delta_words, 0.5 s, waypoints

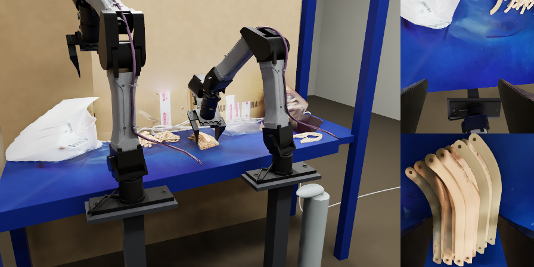R 23 437 1254, -14 89 44, 95 0 30, 76. L -317 149 1046, -17 88 45, 93 -1 36, 87. Camera 455, 0 32 95, 100 0 0

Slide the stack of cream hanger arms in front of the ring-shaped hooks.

R left 4 up 3 near 51 tipaway 1 ccw 28 tipleft 1 close 3 L right 0
